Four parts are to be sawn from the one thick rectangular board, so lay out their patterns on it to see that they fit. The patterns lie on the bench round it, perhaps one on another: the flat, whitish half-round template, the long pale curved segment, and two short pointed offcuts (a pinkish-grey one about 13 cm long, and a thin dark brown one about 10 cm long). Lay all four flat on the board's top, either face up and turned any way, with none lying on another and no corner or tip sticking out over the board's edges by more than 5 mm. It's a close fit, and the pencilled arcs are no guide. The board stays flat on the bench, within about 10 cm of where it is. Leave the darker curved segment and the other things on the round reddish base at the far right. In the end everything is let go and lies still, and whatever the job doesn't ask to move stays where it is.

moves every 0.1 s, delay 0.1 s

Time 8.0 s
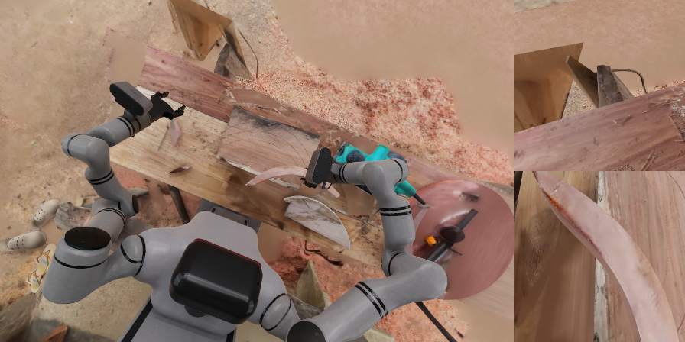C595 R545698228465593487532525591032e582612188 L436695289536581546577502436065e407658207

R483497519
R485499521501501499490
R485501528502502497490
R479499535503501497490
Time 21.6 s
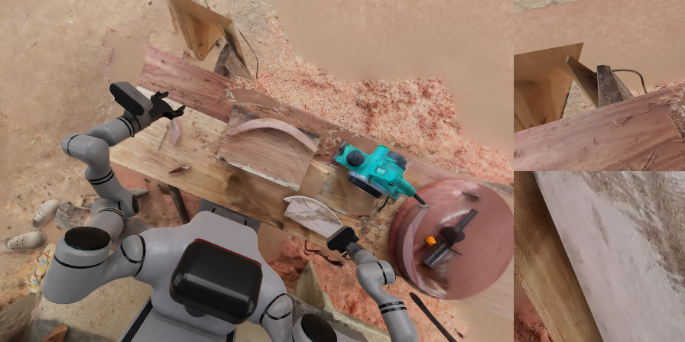C595 R592723158511599488574500567041e589603133 L436695289536581546577502436065e407658207

R482493514498494499490
R479491516497493498490
R476491518497493498490
R477491517498494497490
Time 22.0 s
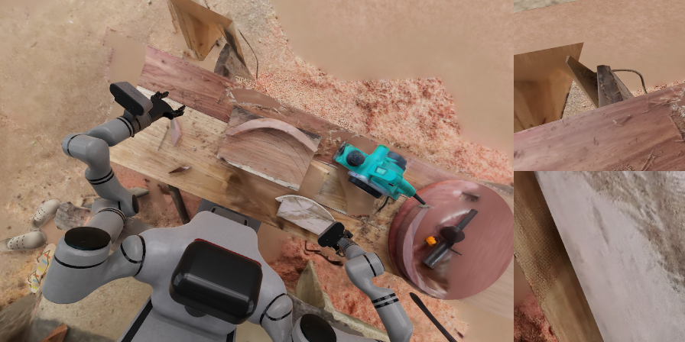C595 R585720162514598485570501571041e590606137 L436695289536581546577502436065e407658207

R486494512499496498490
R487495511499496499490
R487494510499497498490
R484494512499496499490
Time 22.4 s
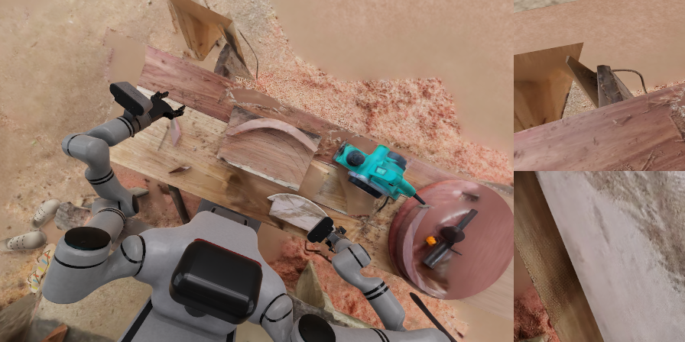C595 R579718166518597483566501575041e591611143 L436695289536581546577502436065e407658207

R491497507
R493497506
R493497505500499499490
R492497507
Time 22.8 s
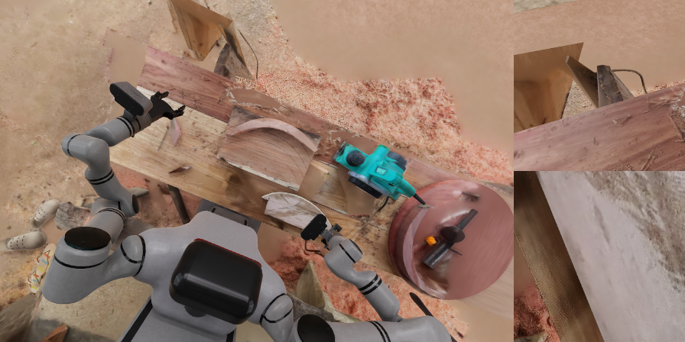C595 R575716168519597482565501576041e591614148 L436695289536581546577502436065e407658207

R493497506500498500490
R494497505
R493498505499499499490
R493498505
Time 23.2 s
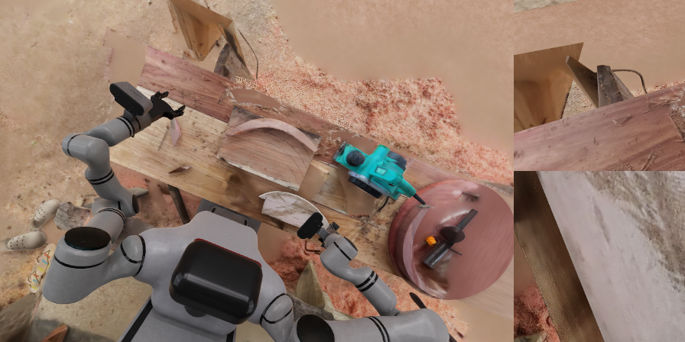C595 R573715170520596482563501577041e591616150 L436695289536581546577502436065e407658207

R494498505
R497498503
R499499502
hold
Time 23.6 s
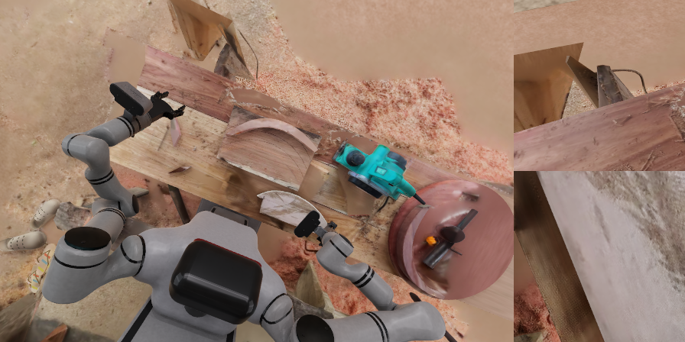C595 R571715171521596481563502578041e590618153 L436695289536581546577502436065e407658207

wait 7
R494497504499499499490
R487495508499498499490
R477493514498496498490
R473491516497495498490
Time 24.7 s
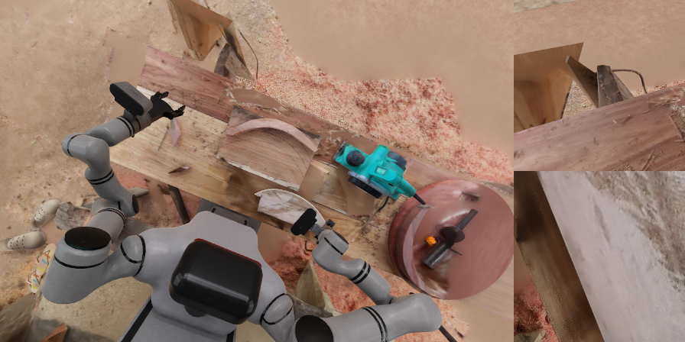C595 R568713173523595481562501578041e589621159 L436695289536581546577502436065e407658207

R469491520497493498490
R470490520497494497490
R470491520497494498490
R470491520497494498490
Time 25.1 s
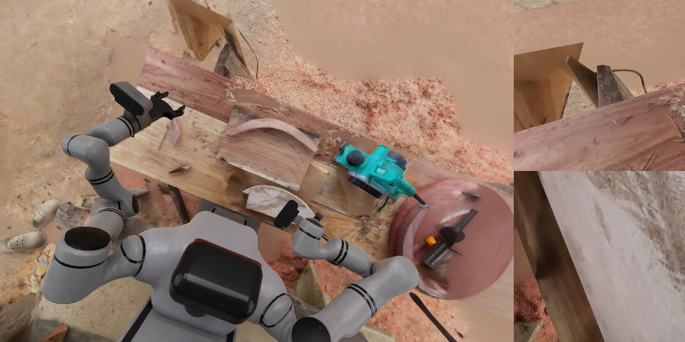C595 R557709181528593479557502582041e581628177 L436695289536581546577502436065e407658207

R470491520497495497490
R470492520498495497490e468495546
R470492520498494498490e468488544
R471492521498494498490
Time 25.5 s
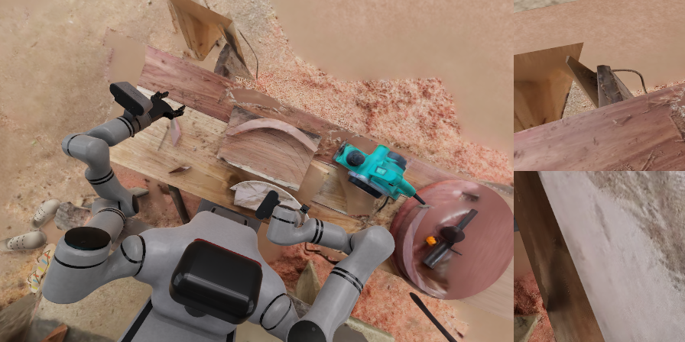C595 R546706188534591477552502585040e568630193 L436695289536581546577502436065e407658207

R471493521499495498490
R471494520499494498490e464487530
R472494521498493498490e464481530
R473494523499493498490
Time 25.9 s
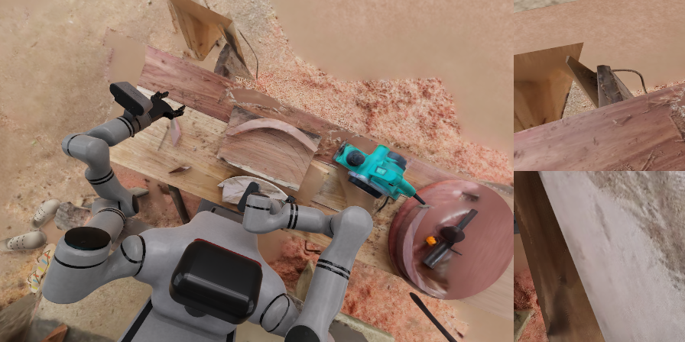C595 R534703197538590478545503589040e554627206 L436695289536581546577502436065e407658207

R473495523499493498490
R473496523499492498490
R475496524500491498490e463479515
R475497524500491499490e464476513
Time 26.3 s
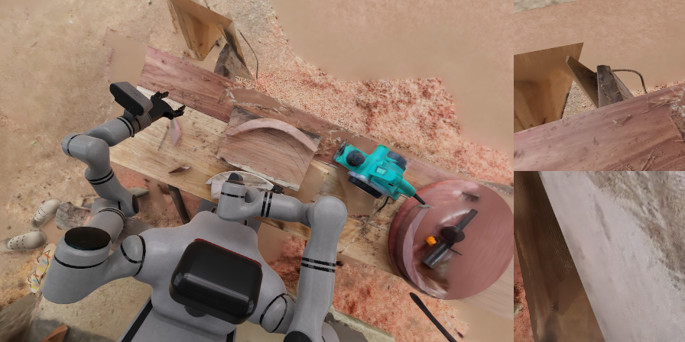C595 R523701206543588481536503593040e539622213 L436695289536581546577502436065e407658207

R477497528500490499490
R478498528500489499490
R479498529501488499490
R481499530502488500490
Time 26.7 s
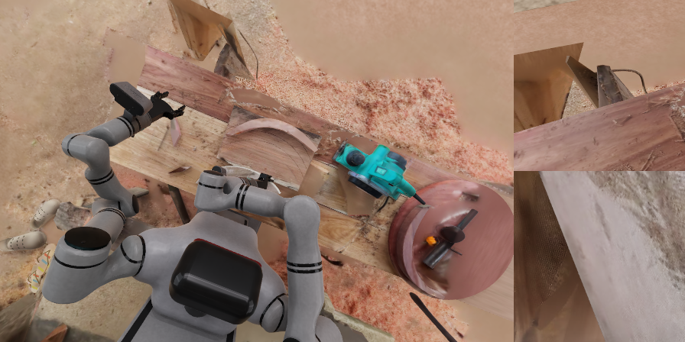C595 R514699217546588487521503598040e526615216 L436695289536581546577502436065e407658207

R489499518501493500490e482487501
R493499517501493500490e486486501
R494499521502491500490
R493499523503492500490
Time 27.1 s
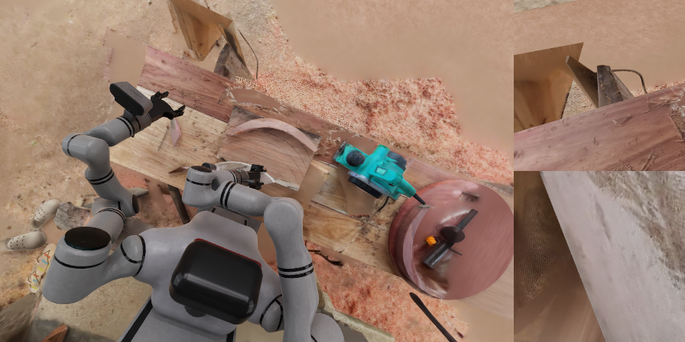C595 R509699226547588495508502600040e518611216 L436695289536581546577502436065e407658207

R496500513501496499490
R498500511501497499490
R499500511501496500490e495491501
R500499512501496500490e496490501
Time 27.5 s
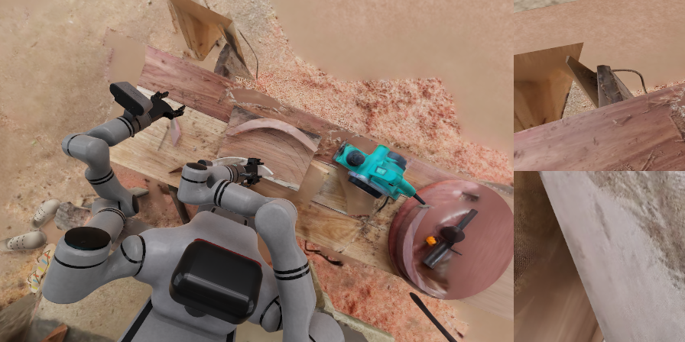C595 R508699231548588500501500600039e515609216 L436695289536581546577502436065e407658207

R500498511501497500490
R500499510
R500500510501498500490
R500500509
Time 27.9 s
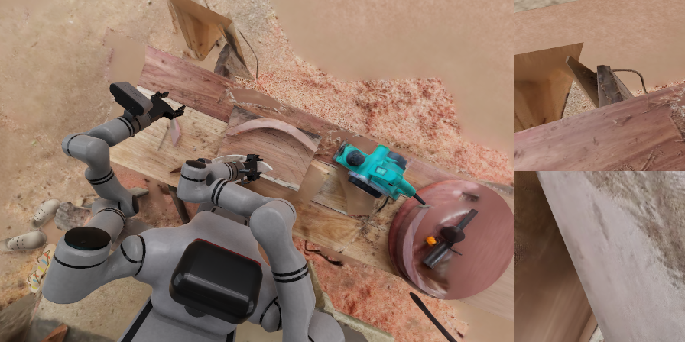C595 R507699235548588502497500600039e514607216 L436695289536581546577502436065e407658207

R500500509502498500490
R500500508e497492501
R501500505e498492501
R501498503
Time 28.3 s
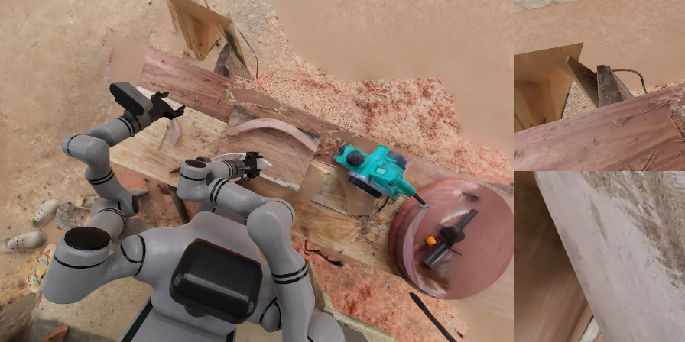C595 R507699237547588504494498600039e513606216 L436695289536581546577502436065e407658207

R501499502
R501499502
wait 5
R502500506500498500490
R503499511501497500490
R506498517
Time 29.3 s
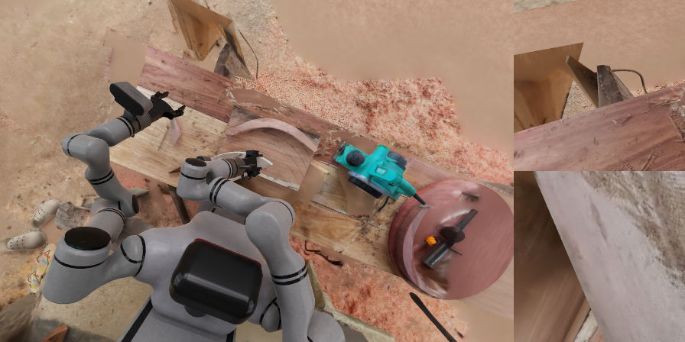C595 R507699239547588505493498600039e513605216 L436695289536581546577502436065e407658207

R510497520501501501490
R515497518500506501490
R518497514498509501490
R519498506498511502490
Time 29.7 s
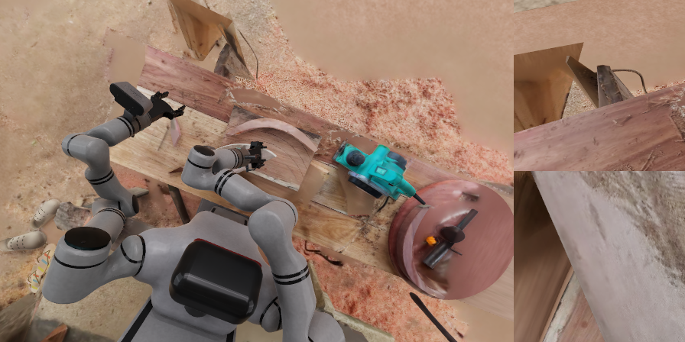C595 R511697246546589504496498600039e514605217 L436695289536581546577502436065e407658207

R519500500499512502490
R519501495499512503490
R519502492499512503490
R518504486500511504490
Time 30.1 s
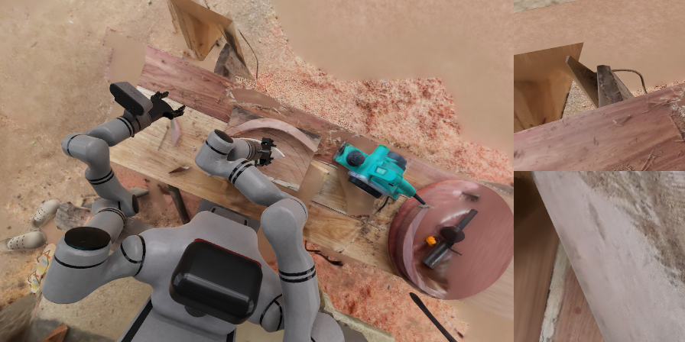C595 R518697246543590495512499599038e520605218 L436695289536581546577502436065e407658207

R518505484501510504490
R517506483500509504490
R516506482501509504490
R514507481501508504490
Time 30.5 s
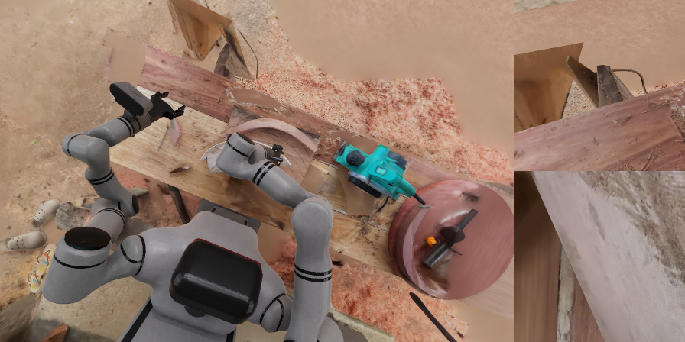C595 R525699239537593490526500596038e533604218 L436695289536581546577502436065e407658207

R514507481501507504490
R513508481502508504490
R512508480502508504490
R512508480501508504490
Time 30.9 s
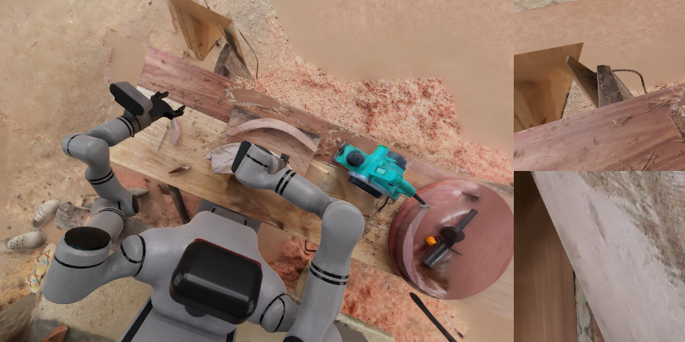C595 R529702232530595489537499593038e546605216 L436695289536581546577502436065e407658207

R512508480501508504490
R512508482502510504490
R511507484501509503490
R508505490501506502490
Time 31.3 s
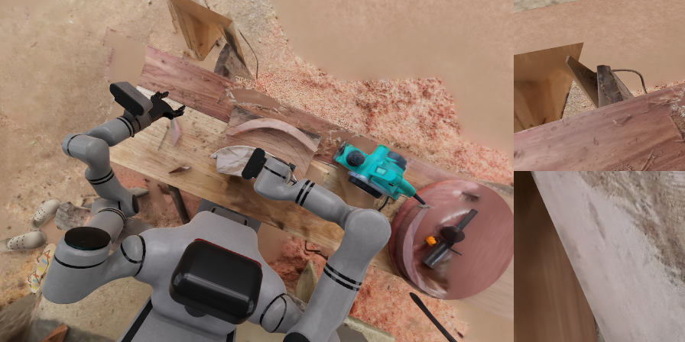C595 R534706224523596487548500587038e557606212 L436695289536581546577502436065e407658207

R506505492501507502490e514508491
R505505493501508502490e514509490
R505504493500507501490
R504503494500507501490
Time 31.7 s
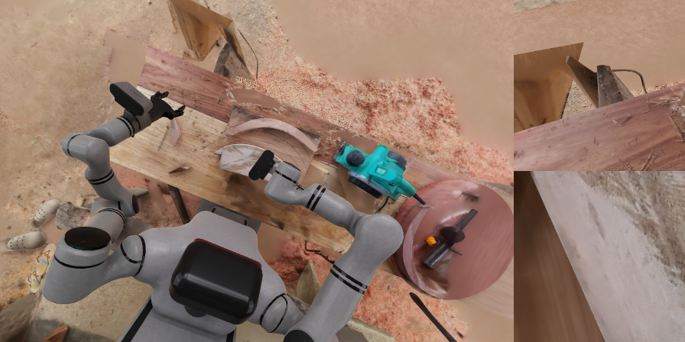C595 R536707221519597487557500582038e563608209 L436695289536581546577502436065e407658207

R504503495501508502490
R503503496501507502490
R503503497501508501490
R503503497501510501490
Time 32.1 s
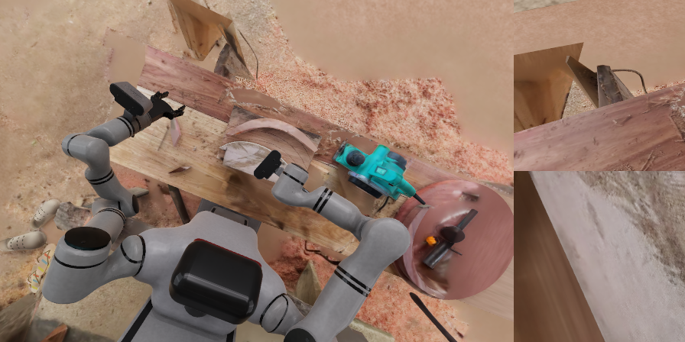C595 R538709219517598485565500576038e566609206 L436695289536581546577502436065e407658207

R502502498501507501490
hold
hold
hold
